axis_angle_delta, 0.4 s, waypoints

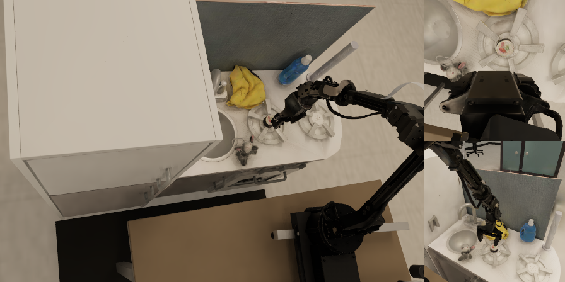R 280 25 107, -13 5 -99, 32 -94 -9, 56. Camera -9 498 850, 28 -33 -90, -8 -94 32

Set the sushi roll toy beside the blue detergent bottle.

position: 3.1 -0.5 -4.5; rotation: -0.31 -0.68 -0.67 9.7; gripper: 5.0
